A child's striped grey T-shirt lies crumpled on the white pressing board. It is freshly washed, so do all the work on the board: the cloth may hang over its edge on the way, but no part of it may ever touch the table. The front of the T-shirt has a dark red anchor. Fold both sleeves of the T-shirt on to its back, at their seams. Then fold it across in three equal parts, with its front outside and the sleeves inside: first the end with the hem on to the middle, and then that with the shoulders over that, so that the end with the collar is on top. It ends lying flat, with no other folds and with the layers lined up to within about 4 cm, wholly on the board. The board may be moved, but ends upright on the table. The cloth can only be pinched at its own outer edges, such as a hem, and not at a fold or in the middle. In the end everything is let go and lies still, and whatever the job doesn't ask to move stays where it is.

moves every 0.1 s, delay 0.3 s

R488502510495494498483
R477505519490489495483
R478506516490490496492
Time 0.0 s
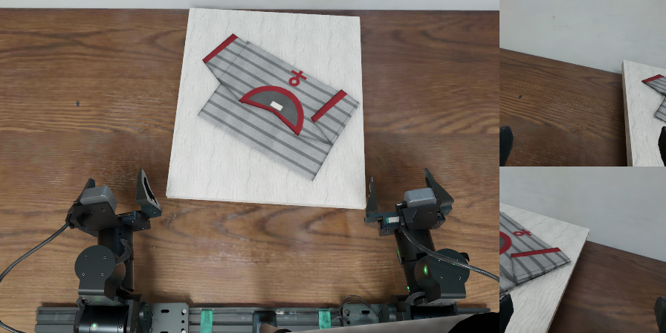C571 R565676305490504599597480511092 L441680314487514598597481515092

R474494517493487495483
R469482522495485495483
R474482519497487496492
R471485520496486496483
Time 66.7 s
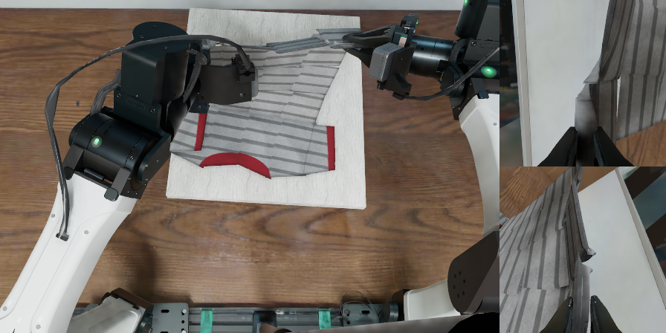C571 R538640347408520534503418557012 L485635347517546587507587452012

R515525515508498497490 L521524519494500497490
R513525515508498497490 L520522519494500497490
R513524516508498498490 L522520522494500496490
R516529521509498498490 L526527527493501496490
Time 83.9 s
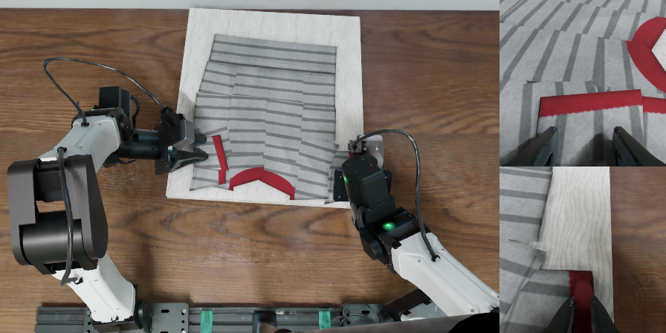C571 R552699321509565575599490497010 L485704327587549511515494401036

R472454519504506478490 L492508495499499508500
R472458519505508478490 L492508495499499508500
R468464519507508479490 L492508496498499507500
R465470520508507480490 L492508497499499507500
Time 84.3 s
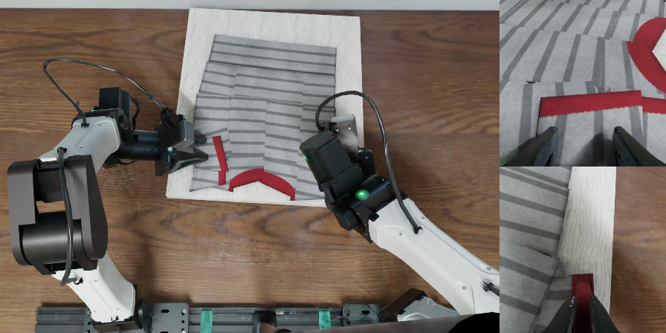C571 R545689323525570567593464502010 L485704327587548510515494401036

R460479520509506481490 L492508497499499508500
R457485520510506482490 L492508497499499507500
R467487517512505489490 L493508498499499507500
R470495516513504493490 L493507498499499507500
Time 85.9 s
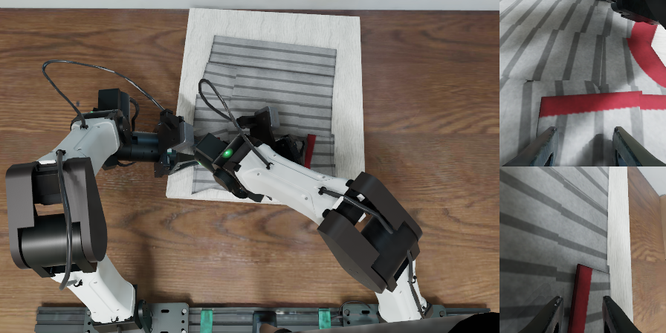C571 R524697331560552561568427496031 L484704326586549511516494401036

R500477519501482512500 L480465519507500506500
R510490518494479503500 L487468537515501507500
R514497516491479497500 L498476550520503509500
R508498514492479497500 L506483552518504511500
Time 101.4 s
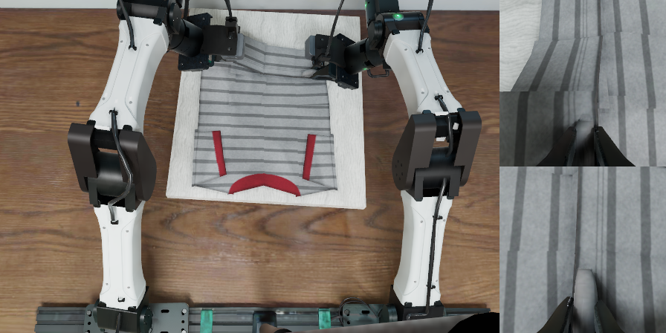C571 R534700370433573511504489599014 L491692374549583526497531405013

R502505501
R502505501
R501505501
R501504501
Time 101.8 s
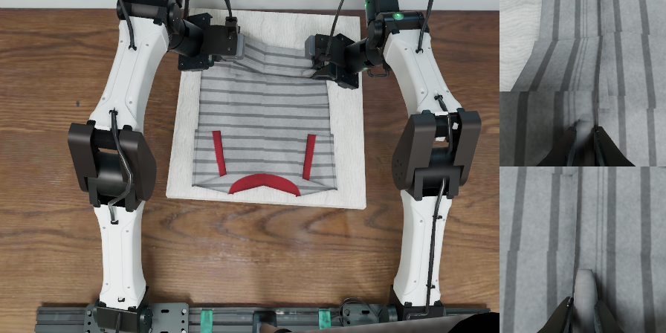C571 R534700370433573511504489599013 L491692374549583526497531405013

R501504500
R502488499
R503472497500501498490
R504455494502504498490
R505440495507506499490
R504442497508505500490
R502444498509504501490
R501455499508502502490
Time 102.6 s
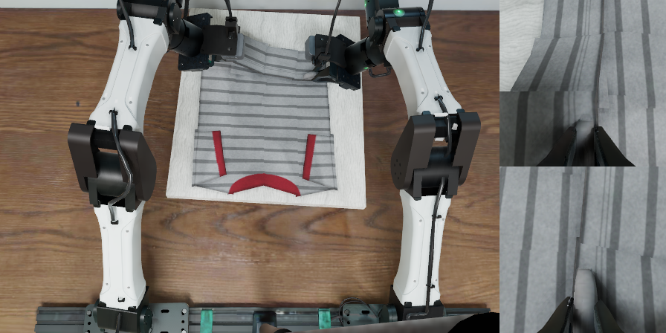C571 R535698367436576507505495600013 L491692374549583526497531405013

R500464499506501502490
R500466499506501503490
R500466500507501503490
R500466500507501503490
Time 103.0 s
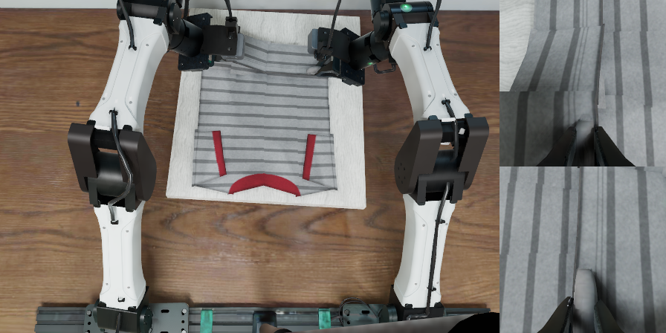C571 R536693367437577510508493599013 L491692374549583526497531405013

R500471499506500502490
R499483500504500502490
R499495500
hold
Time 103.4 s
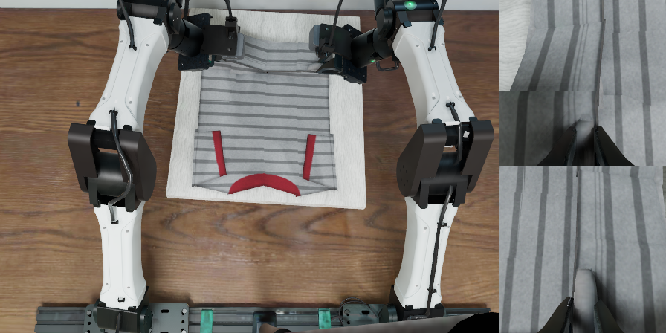C571 R536687366437577513509490599013 L491692374549583526497531405013

R500503500
R500503500
R500502501
hold
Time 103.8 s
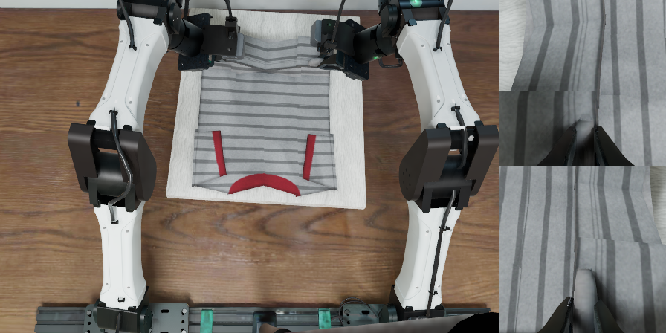C571 R535684366436575515508487599013 L491692374549583526497531405013

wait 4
R502487490498500499490 L498487491
R504475480495500499490 L495475481
R504472469491500499490 L495473468496500500490
R503470467492500500490 L495468458493500500490
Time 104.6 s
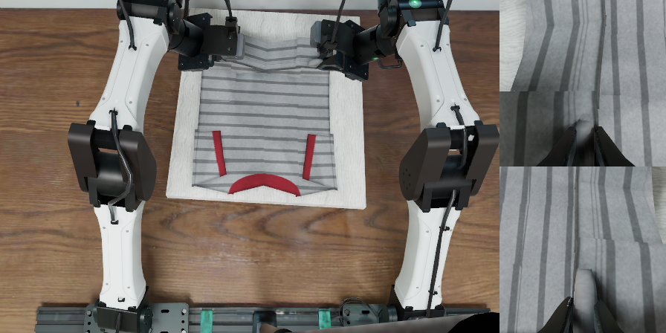C571 R535684366436575514508488599013 L491692373549583525496531405013

R502475477497500500490 L497469469497500499490
R501491475496500501490 L498482471497500499490
R501508467492500501490 L499497465493500499490
R501512472492500500490 L500499470494500499490
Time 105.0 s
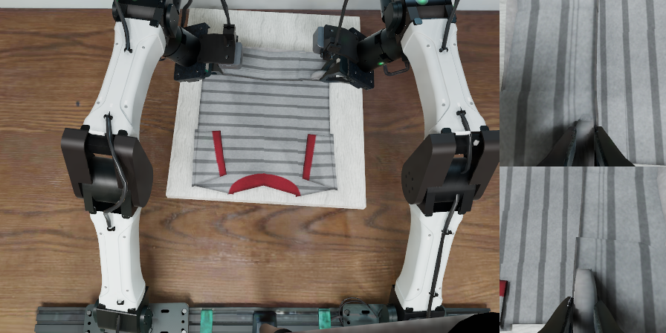C571 R536680357436577504508501600013 L490690364548586517496521402013

R500517476494500501490 L501502473496500499490
R499522475497500501490 L502507472497500499490
R499518477497500501490 L503504476
R500519480497501500490 L503506480498500499490
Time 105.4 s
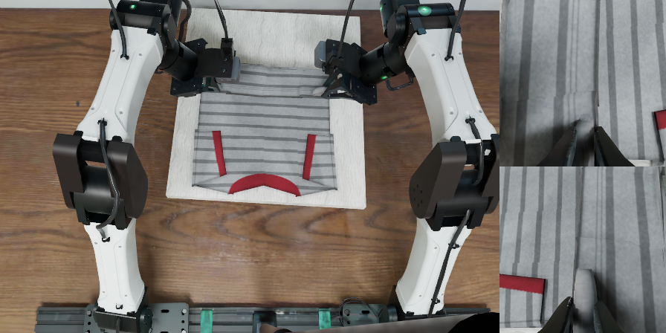C571 R536681347436577499508509599013 L488693354546588508496511401013

R500522485 L502509484499500499490
R500526485 L502513485499500499490
R500528486 L502515486498500499490
R500516490497500500514 L502502491500500498514
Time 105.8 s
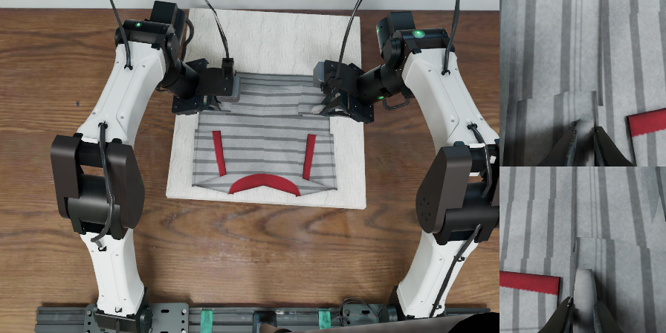C571 R536688341435576498509510599013 L488700347546589503495506400013

R500504493498500500505 L502493494501500499507
R499497497499500500520 L501490495501499499521
R499495497499500500514 L501488497502500499515
R506483497499500500509 L496475497502500499508
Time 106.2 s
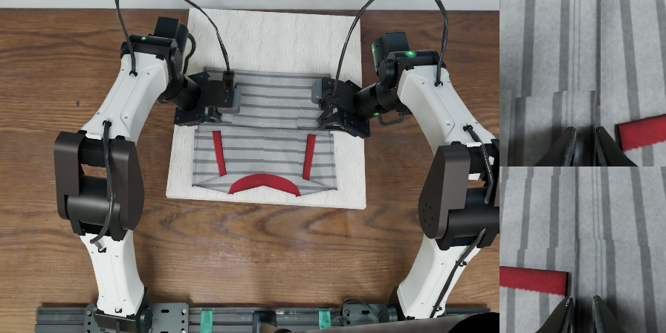C571 R536696338435576498509511599018 L488706344546589500495502400018

R512471499 L491463497
R498472494503496504500 L492464512505497494479
R485480490507493508500 L494471527508495488479
R473490479504491510500 L495480530506493485490
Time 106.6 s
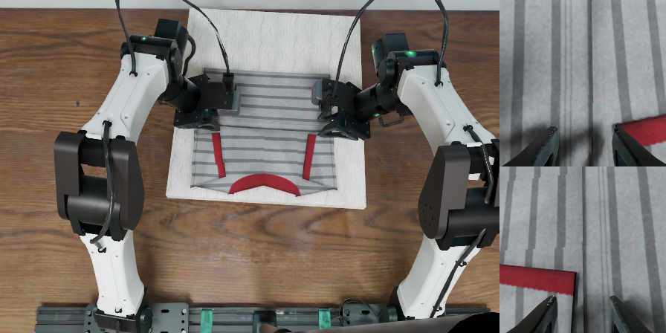C571 R536695336435576494509515598035 L488705341546589496495499400036

R466498470501489511500 L498488531503493483493
R461501468500488512500 L501495531501493481493
R463500468500489512500 L501496531500493481500
R464498468500489513500 L501493531500492480500
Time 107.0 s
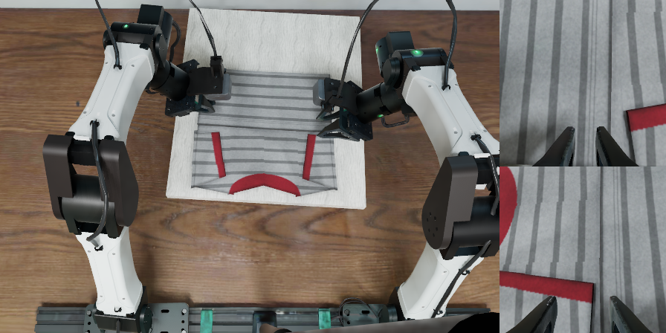C571 R535689334431572495506512599035 L486699347551586502499503400015

R464497468500489513500 L501491531501492480500
R466497470500490512500 L501491529501492481500
R475497477500492509500 L501490521500494485500
R480497480500494508500 L501490517500495487500
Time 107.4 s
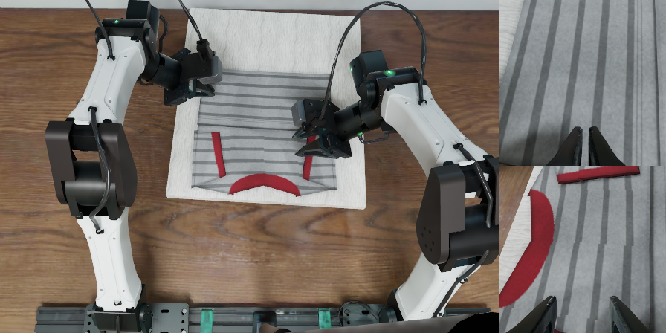C571 R522691323424563486491512599035 L486700357566575506508502400007

R482498483500495507500 L500489517501496488500
R483499482499495506500 L499490517501496489500
R484499484498495505500 L498492516500496490500
R487500486498496504500 L498492513500496491500
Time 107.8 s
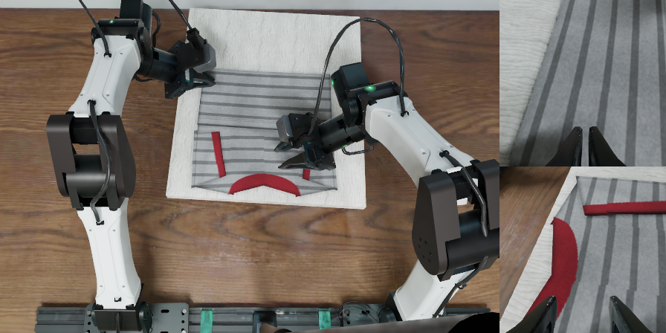C571 R514691317420557481483509598035 L487700363573567510513500401007

R489500488499497503500 L498492512501497492500
R491500489498497503500 L498492511501497493500
R492499489498498503500 L498493511501497493500
R491500490499498503500 L497493510501497494500
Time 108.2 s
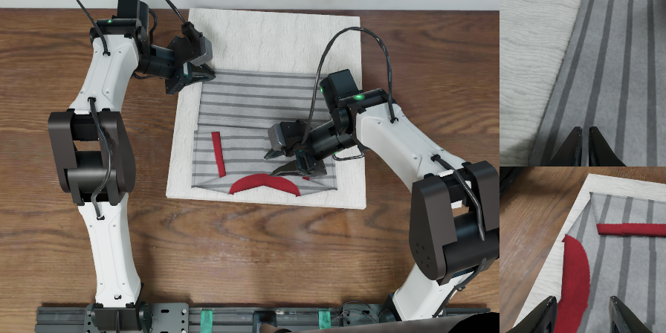C571 R510691314418552477478507597035 L488700367578561512517498401007

R492500489498498502500 L497493509500497494500
R494499491498498501500 L497493507500498495500
R496499493 L497493506501498496500
R498499495 L497493506501499497500
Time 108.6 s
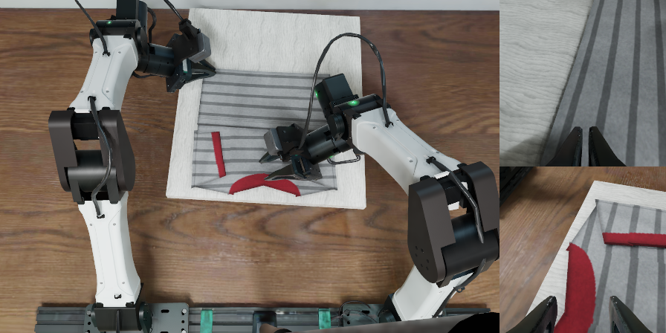C571 R507691311417550475475506597035 L488699370580558514519498402007

R498500495 L497493505501499497500
R498500495 L497494504501499497500
R498500495 L497495502
R499500496 L499496502
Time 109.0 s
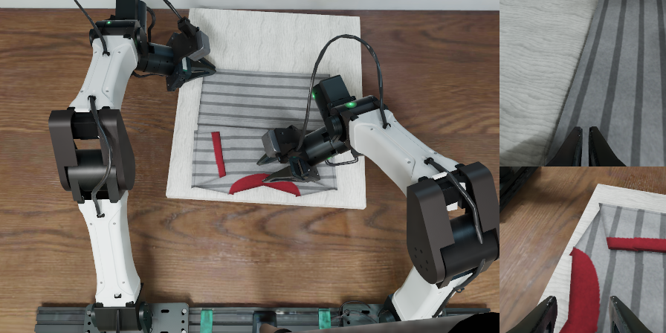C571 R506691311417549475475507596035 L488699371581557515520497402007

R499500498 L500498501
L500498501
hold
hold
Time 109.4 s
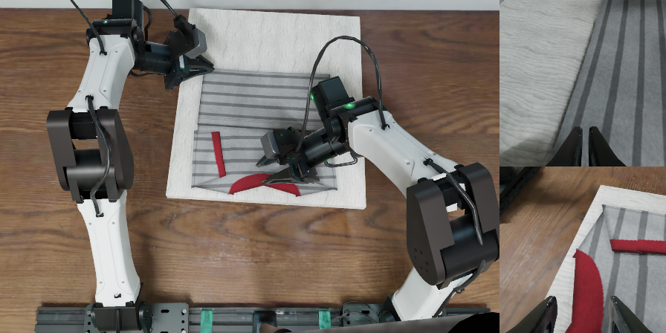C571 R506691310417549474474507596035 L487698371582554515520497402007

hold
R498502499
R496503498
R494504497
R494505496
R494505496
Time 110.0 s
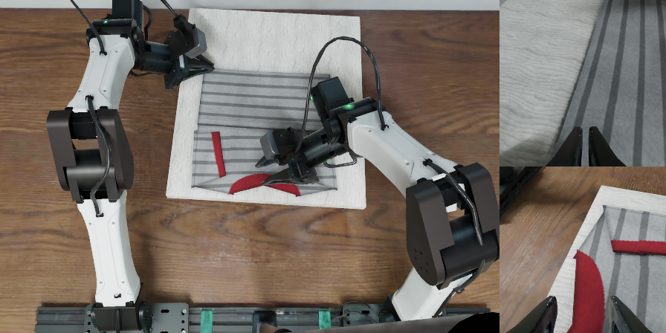C571 R506692309417548474474507596035 L488697372583554516520497402007

R494505497
R494504497
R494505497
R495505497
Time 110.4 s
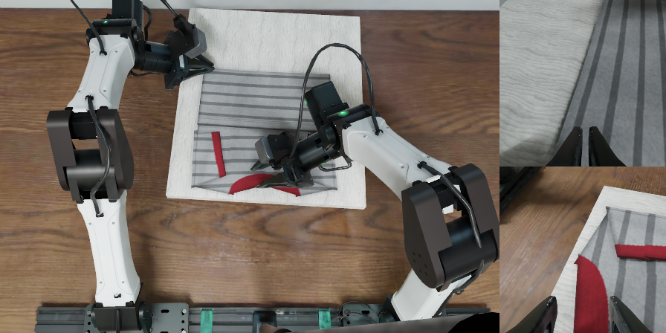C571 R503693308417548473473507596035 L488697372583554516520497402007

R495505497
R495505497
R494506497
R496505498
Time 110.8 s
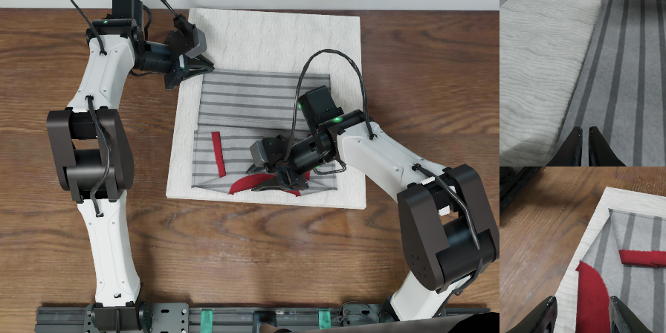C571 R501695307416548473473507596035 L488697372583554516520497402007

R498507499
R499508501
R500510501
R500512501
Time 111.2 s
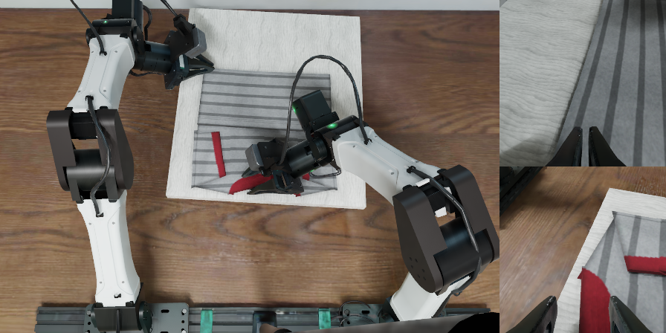C571 R499696306416547473473507596035 L487697372583554516520497402007

R501514501
R501514500
R501516500498500497500
R501518500498500497500
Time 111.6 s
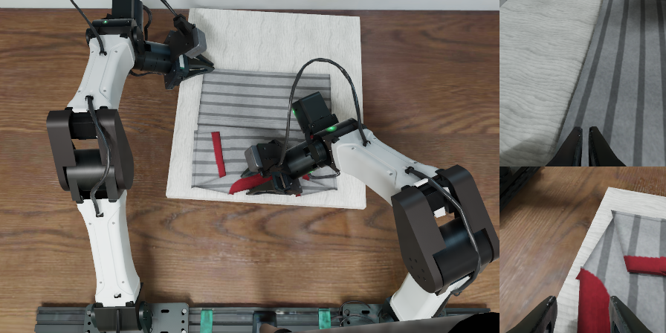C571 R498697306416547474473506596035 L487697372583554516520497402007

R501520501498501497500
R502523500498501497500
R502521499496501497500
R502519499496500496500
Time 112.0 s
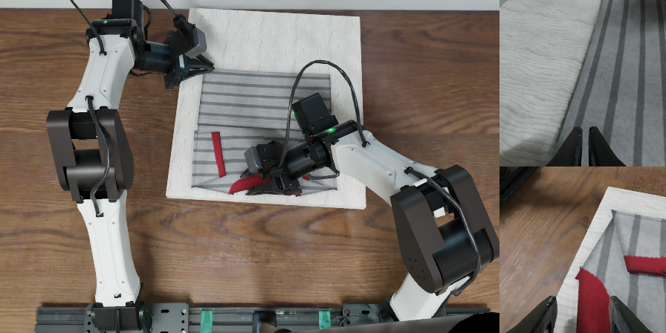C571 R498697306416547474473504596035 L487697372583554516520497402007

R502516500497500497500
R502515501497500497500
R502515501497500497500
R502515501497500497500
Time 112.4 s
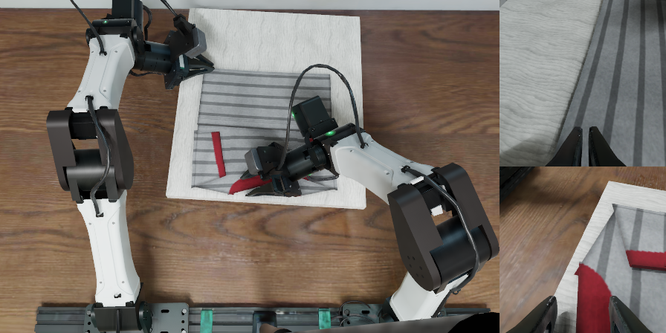C571 R498699306415547475473504596035 L487697372583554516520497402007

R500500500500500500500
R500500500500500500500
hold
hold
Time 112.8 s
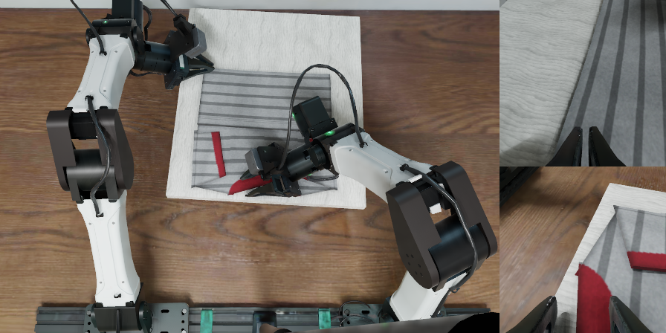C571 R498699306415545474473505596035 L487697372583554516520497402007

R501502500500500499492
R501503501500500498492
R501504501500501497487 L501514498500502500500
R502505502500501496491 L503527496500504500500
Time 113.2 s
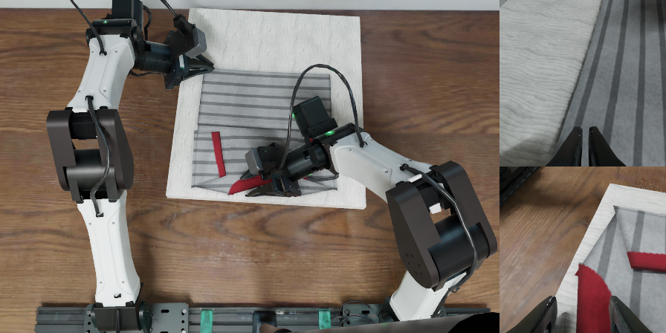C571 R498699306415545473473505596034 L487697372583554516520497402007

R502506502499501495487 L503534495499504500500
R503506504500501495491 L503541494497503500500
R502506506501501495492 L503536492495502500500
R502506507502501496494 L503529490493501500500
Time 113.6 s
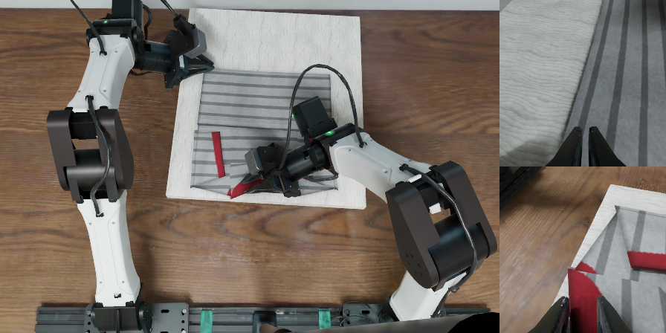C571 R498699305415545473472506596018 L487698373583554517519501402007

R502506507502501496495 L503523490494501499500
R502506507502501496495 L503521491494501499500
R502506507502501496490 L503520490494501499500
R502506507502501497490 L503520491494501499500
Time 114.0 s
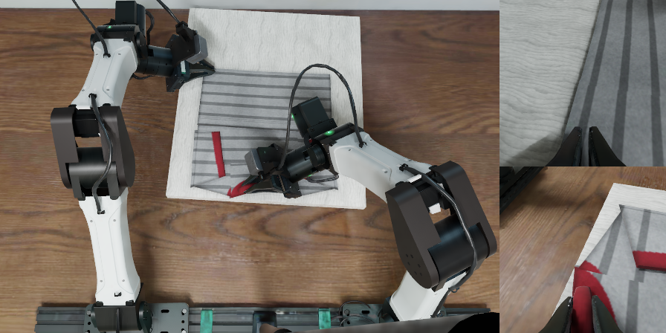C571 R498699305415545472473507596012 L487703373583554516518503402007

R502505505502501497490 L503517492494501500500
R502505504502501497490 L503512494496501500500
R502505502501501497490 L501512495497501501500
R502505501 L500511496497500501500
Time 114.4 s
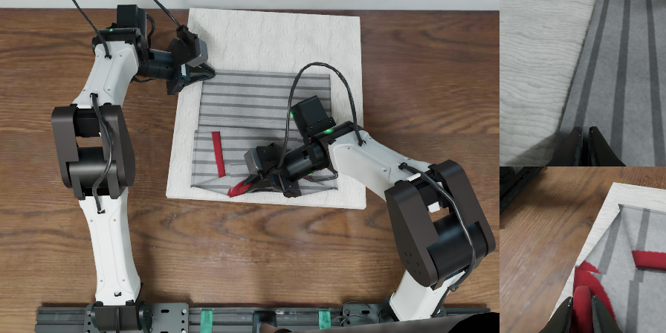C571 R498699305416546472472508596012 L488705372583554515518501402007

R502505500 L499511497497500501500
R502504500 L499511497497499502500
R500490504497503504490 L498510498497499503500
R498475508494505510490 L498510498497499504500
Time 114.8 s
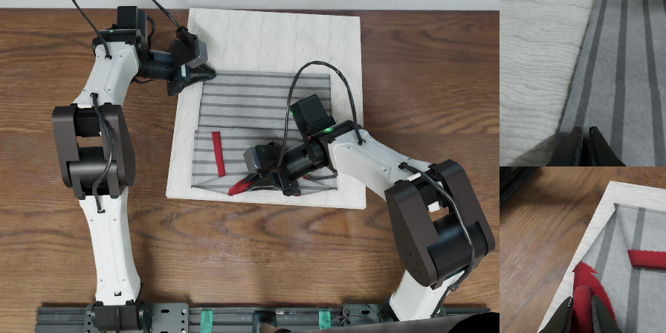C571 R498699306416547473473507596012 L488705371584552514517500401007

R497472508493505511490 L497510500498499504500
R498460511492506514490 L497509500498499504500
R496447513492506518490 L497509500498499504500
R496444512494504518490 L497509500498499504500
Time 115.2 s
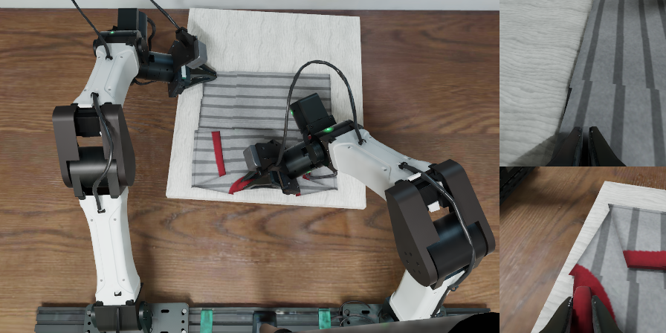C571 R498699307415547474475508597012 L489705371585550514516499401007

R497438516495505518490 L497509500498499504500
R497432522497505518490 L497509500498499504500
R498435521498505516490 L497509500498499504500
R499440526496506514490 L497509500498499504500
